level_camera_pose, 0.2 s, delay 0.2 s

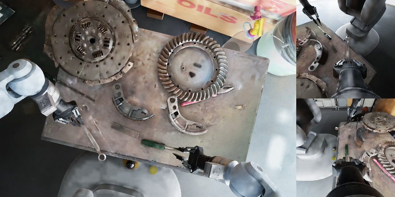R 97 922 -140, -59 79 15, 24 0 97, 18. L -258 922 -39, 31 82 -48, -83 -1 -56, 14. Camera 995, -1 100 6, 100 1 0
R524731215441579515524500597018 L435730240531582452417499444014

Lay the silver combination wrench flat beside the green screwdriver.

R524730216441579515525500597020 L437730241532582453417500444000
